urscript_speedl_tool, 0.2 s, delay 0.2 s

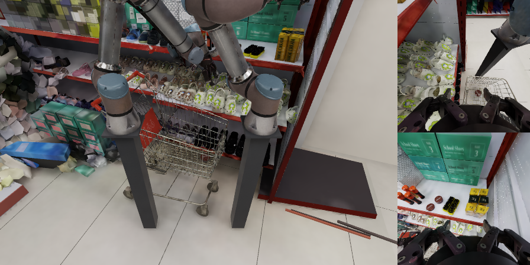R 433 206 1177, 8 87 49, 99 0 -17, 87. L 94 572 1137, 42 90 -11, -32 3 -95, 87. Camera 492, 0 64 77, 100 -1 0

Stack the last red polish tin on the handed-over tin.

speedl(in_tool([0.000, 0.000, 0.000, 0.00, 0.00, 0.00]), a=5) # right
rq_move(0) # right
speedl(in_tool([-0.102, 0.165, 0.224, -0.15, -0.01, 0.34]), a=5) # left
rq_move(1) # left
